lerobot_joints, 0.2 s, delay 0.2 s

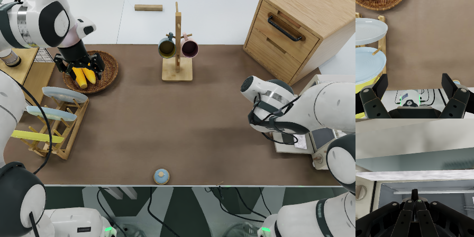R joints -8 4 16 -137 -52 104 -36, 419 -500 77, -18 -80 -58, 98 -21 -1, 0. L joints 1 -11 -6 -108 -2 92 -1, 477 352 304, -8 -4 -100, -2 -100 4, 88. Camera -42 42 949, 48 -1 -88, -1 -100 1
{"right_j1.pos": -7.6, "right_j2.pos": 3.9, "right_j3.pos": 16.4, "right_j4.pos": -137.2, "right_j5.pos": -51.6, "right_j6.pos": 104.3, "right_j7.pos": -36.4, "right_grip.pos": 0, "left_j1.pos": 0.8, "left_j2.pos": -10.7, "left_j3.pos": -5.8, "left_j4.pos": -107.9, "left_j5.pos": -2.5, "left_j6.pos": 92.3, "left_j7.pos": -1.3, "left_grip.pos": 100}

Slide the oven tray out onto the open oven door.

{"right_j1.pos": -9.5, "right_j2.pos": 0.7, "right_j3.pos": 14.2, "right_j4.pos": -140.1, "right_j5.pos": -52.7, "right_j6.pos": 111.7, "right_j7.pos": -40.7, "right_grip.pos": 1, "left_j1.pos": 0.8, "left_j2.pos": -10.7, "left_j3.pos": -5.8, "left_j4.pos": -107.9, "left_j5.pos": -2.5, "left_j6.pos": 92.3, "left_j7.pos": -1.3, "left_grip.pos": 100}
